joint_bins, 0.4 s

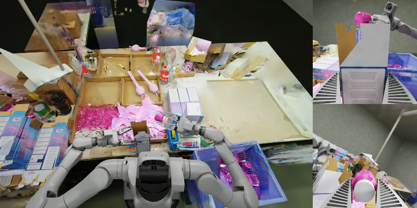R joints -115 -48 44 -151 45 -2 47, 314 -37 419, 35 94 -5, 83 -28 48, 54. L joints 145 55 -50 -134 -55 -7 -57, 267 118 284, 28 -94 -18, -96 -29 1, 100. Camera -173 9 1280, 56 -2 -82, 0 -100 3

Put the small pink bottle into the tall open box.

189 77 74 121 196 87 91 93 128 128 128 128 128 128 128 192
